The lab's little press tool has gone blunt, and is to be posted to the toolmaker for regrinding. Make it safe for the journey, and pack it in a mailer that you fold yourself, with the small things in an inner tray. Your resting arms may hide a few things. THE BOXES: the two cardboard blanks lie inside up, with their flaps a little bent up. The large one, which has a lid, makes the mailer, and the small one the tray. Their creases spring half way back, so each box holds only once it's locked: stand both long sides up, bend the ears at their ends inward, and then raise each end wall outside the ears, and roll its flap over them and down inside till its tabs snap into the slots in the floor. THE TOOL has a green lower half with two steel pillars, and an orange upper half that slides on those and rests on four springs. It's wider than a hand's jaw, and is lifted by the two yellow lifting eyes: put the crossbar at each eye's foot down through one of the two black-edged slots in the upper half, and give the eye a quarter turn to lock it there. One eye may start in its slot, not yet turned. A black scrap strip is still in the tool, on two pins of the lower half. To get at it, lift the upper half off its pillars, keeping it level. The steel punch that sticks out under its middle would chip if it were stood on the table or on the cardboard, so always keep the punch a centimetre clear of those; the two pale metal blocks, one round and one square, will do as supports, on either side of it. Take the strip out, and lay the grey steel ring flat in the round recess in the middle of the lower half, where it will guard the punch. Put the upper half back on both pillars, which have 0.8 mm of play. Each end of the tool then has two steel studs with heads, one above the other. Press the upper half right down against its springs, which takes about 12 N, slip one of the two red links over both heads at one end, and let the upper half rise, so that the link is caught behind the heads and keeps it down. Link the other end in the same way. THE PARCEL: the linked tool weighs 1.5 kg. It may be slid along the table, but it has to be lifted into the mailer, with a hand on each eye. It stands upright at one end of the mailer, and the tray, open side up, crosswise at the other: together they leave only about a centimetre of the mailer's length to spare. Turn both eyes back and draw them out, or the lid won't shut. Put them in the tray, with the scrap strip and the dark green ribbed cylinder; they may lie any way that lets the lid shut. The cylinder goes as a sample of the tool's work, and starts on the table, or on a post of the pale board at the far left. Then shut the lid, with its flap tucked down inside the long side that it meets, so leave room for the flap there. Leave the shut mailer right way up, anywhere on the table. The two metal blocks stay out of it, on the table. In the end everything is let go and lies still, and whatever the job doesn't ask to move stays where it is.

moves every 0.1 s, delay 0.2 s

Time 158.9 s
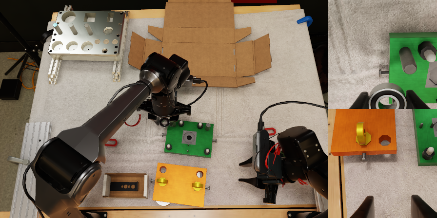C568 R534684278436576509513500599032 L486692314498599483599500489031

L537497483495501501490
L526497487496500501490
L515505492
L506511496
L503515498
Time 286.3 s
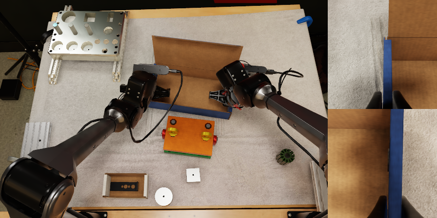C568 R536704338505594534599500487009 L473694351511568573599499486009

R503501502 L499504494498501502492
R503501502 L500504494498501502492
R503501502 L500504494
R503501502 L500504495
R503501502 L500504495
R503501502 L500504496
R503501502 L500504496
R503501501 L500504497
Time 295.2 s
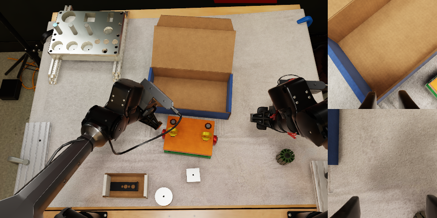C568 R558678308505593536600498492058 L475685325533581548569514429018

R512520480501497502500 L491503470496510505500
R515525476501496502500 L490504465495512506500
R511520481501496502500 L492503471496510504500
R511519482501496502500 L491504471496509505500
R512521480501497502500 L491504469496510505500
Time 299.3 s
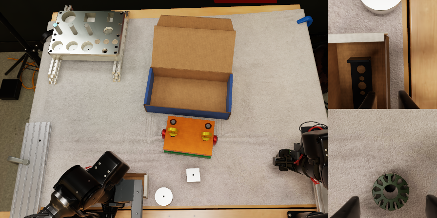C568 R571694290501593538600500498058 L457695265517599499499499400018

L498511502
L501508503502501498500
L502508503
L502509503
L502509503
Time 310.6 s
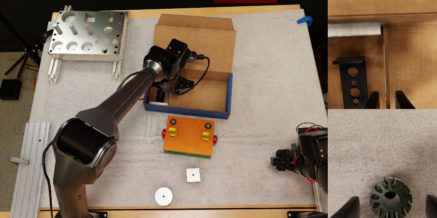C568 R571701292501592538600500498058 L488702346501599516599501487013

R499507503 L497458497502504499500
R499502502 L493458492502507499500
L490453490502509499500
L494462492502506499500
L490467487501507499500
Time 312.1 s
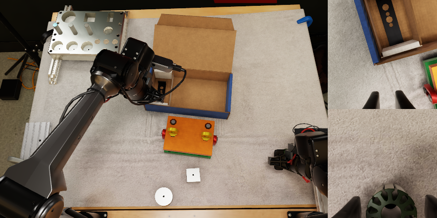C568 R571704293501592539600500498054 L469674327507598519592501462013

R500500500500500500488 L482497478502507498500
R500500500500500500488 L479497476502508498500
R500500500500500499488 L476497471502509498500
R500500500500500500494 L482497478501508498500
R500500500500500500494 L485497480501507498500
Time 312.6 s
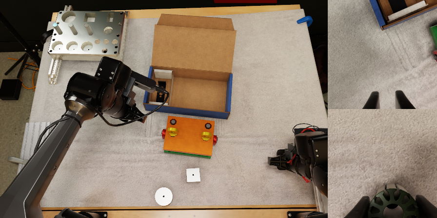C568 R571704293501592539600500498039 L458674315510597520587501451013

R500500500500500500494 L487497482501506498500
R500500500500500500504 L487498481500505498500
L489498483500505499500
L491498486500504499500
L494498488499503499500
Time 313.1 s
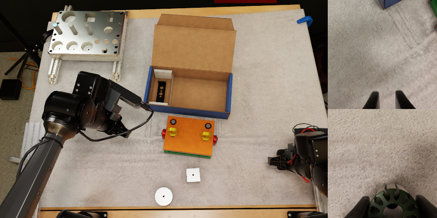C568 R571704293501592539600500498039 L452674309513597522584501445013

L495499489499502498500
L496499490499502498500
L496499489499503498500
L496498490499503499500
L497498492
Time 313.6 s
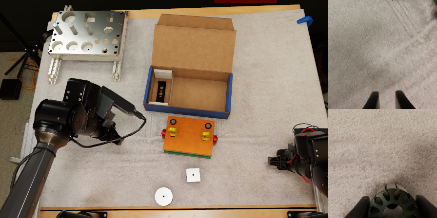C568 R571704293501592539600500498039 L449674306514597522582501442013

L499498494
L501499495
L502499496
L502499496
L501499497
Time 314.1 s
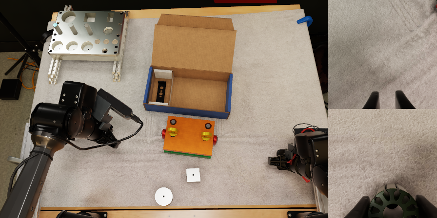C568 R571704293501592539600500498039 L448674304514597521581501441013

L501499498
hold
hold
hold
hold
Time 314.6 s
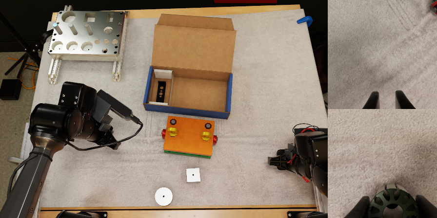C568 R571704293501592539600500498039 L448674303515597520580500441013

R492480505500497500500
R484459510500494500500
R474458517501490500500
R467465524502487500500
R464476525502486500500
R474485519502490500500
R473486519502490500500
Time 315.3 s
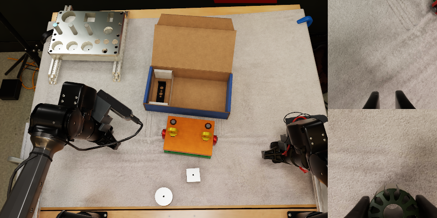C568 R563695297496593536599500511039 L448674303515597520580500441013

R469485523503488500500
R462482528503485501500
R470483523504488501500
R468483523504488502500
R465483524503486502500
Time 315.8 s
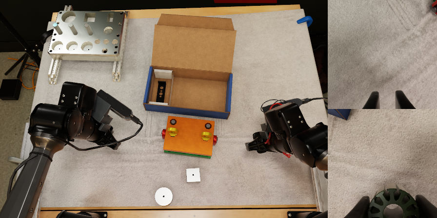C568 R551692305492594533596498528039 L448674303515597520580500441013

R459482527503484503500
R468483522504487503500
R468483521504487503500
R465483523503486502500
R458482526503484502500
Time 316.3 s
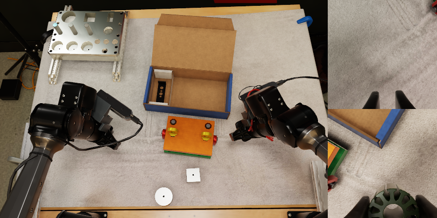C568 R540690312486594531590499544039 L448674303515597520580500441013

R467483519503488503500
R468485518502487502500
R466487519502486502500
R459487523502484502500
R468487517502488502500
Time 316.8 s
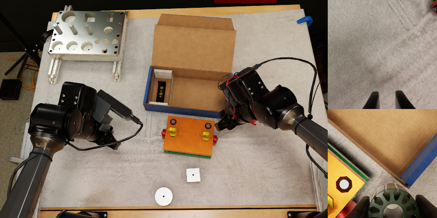C568 R527688321480594529581499559039 L448674303515597520580500441013

R467487517502487502500
R465489519502486502500
R459489522502483502500
R468488516502487503500
R468488516502487503500
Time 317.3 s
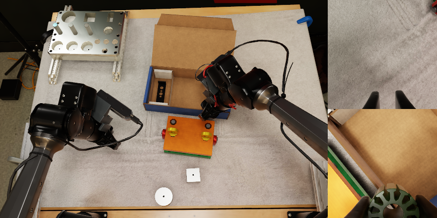C568 R516688328475594525570499571039 L448674303515597520580500441013

R465487518502486502500
R459487522502484502500
R468487515502487502500
R468487514502487503500
R465486516502486502500
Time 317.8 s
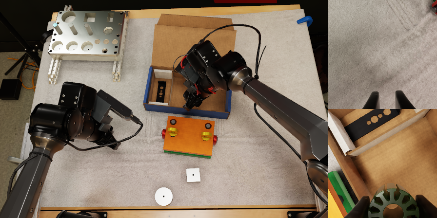C568 R503689337471594520556500583039 L448674303515597520580500441013

R461486519502484503500
R469485514502487503500
R473485510501489503500
R476484509501490502500
R477484509502491502500
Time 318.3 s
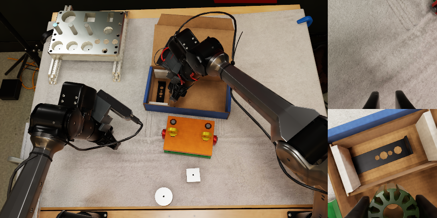C568 R491690344468594514541500591039 L448674303515597520580500441013

R479483506502492503500
R482483504502493503500
R484483503501494503500
R485483503501495503500
R486483502502495503500
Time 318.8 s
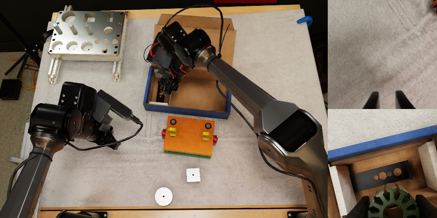C568 R485691348467594511532500595039 L448674303515597520580500441013

R486482501502495503500
R486482501502495503500
R489481500502496503500
R492482498501497503500
R494482498501498503500
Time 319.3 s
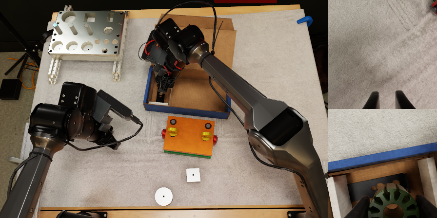C568 R482691350466594509528500596039 L448674303515597520580500441013

R494481498502498503500
R494481498502498503500
R494481498502499503500
R495483498502499503500
R496487498501499503500
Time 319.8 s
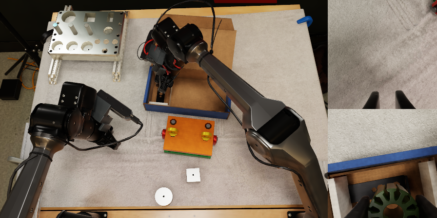C568 R482690350466594509527501596039 L448674303515597520580500441013

R498491499
R499495500
hold
hold
hold
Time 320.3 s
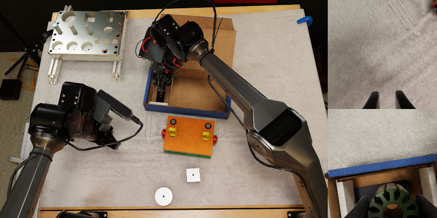C568 R480687350463593509526501597039 L448674303515597520580500441013

R500505501
R500510501
R500522501
R500533501
R500527502
R500527502
R499525503
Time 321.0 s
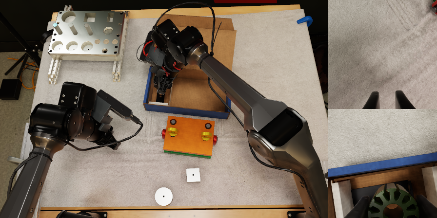C568 R481693349464593509526501597039 L448674303515597520580500441013

R499527502
R500522501
R501517501
R501512501
R501510504
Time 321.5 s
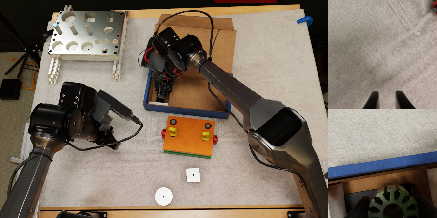C568 R480699350463592510526500597039 L448674303515597520580500441013

R501511506
R501510509
R502508511
R503506512
R505506512
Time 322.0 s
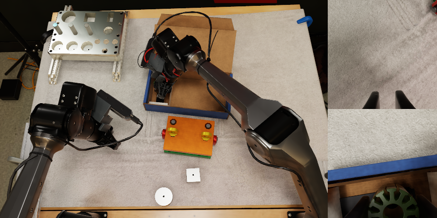C568 R479700351463592510525500597039 L448674303515597520580500441013

R506506510
R506506507
R505507504
R504508503
R504510503
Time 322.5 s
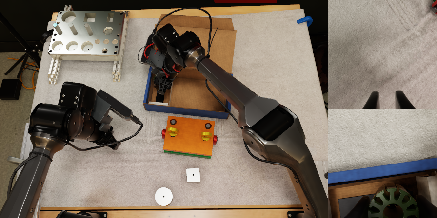C568 R480700354463592510525500597039 L448674303515597520580500441013

R504510503
R504509503
R504508503
R504508503
R504508503
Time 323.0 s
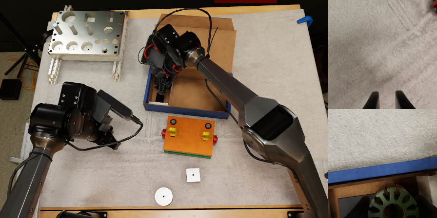C568 R480701354463592509525500597039 L448674303515597520580500441013

R503507502
R502505502
R501503501
R501503500
R501503500
R501503499
R501503499
R501502499
R501502499
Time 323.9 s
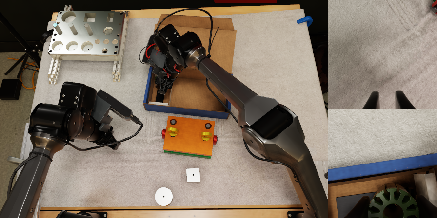C568 R480702355463592509525501597039 L448674303515597520580500441013

R501502499
R501502499
R501502499
R501502500
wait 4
R500501500500500499514 L508503502502506496521
R500501500500500499506 L517506503504513492521
R501486499 L521507504504516490512
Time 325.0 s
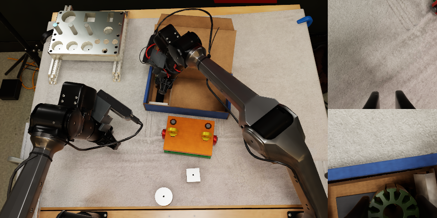C568 R480702355463592509525500597041 L448674303515597520580500440018

R500469498 L520508504504516490500
R500454497 L519508503504515491500
R499461497 L513508502502510494500
R499459496502500502494 L513510502501510494500
R499456496502500502494 L514511502501511494500
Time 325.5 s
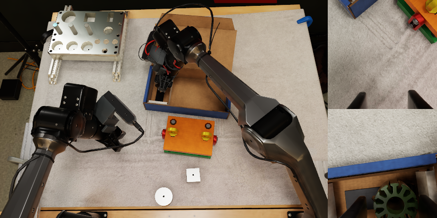C568 R481695354463593508525501597045 L456675305532592522566495425034

R499449496502500503492 L517511502502513493500
R499458496502500503494 L512510501501510495500
R505464488502499506500 L514510502501511494500
R512467480501498510500 L516510502501513493500
R513466479502497512500 L518511501502514492500
